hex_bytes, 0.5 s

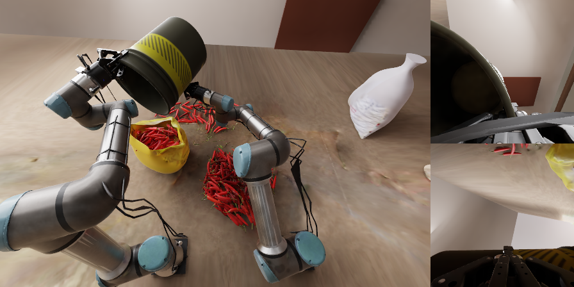R -193 555 853, -85 1 53, -52 20 -83, 0. L -354 299 683, 51 -18 84, -10 -98 -15, 8. Camera 985, 0 79 62, 100 0 0

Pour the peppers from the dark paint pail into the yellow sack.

8C7A8F969719824AF7FFF91C97E909B008E87C9FFA
